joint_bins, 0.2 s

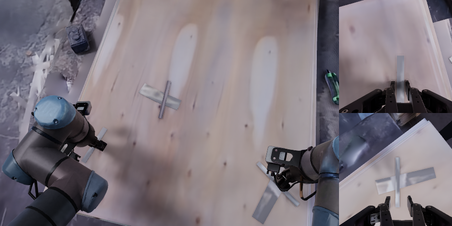R joints 81 -81 102 -110 -90 -61, 542 -281 189, 0 0 -100, -80 61 0, 39. L joints 73 -79 114 -124 -90 -1, 519 313 107, 1 0 -100, 26 96 0, 25. Camera 395 24 907, 34 8 -94, 22 -98 0

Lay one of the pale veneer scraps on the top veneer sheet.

128 128 128 128 128 128 115 128 128 128 128 128 128 75
